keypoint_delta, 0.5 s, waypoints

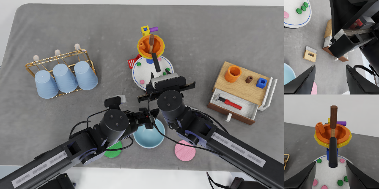R 38 698 346, -23 33 92, 97 -1 24, 41. L 10 722 230, 68 50 54, 66 -74 -14, 42. Camera 976, -2 93 37, 100 2 0

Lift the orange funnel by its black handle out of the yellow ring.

R487520559499495501508496501 L500500500503497500497503501
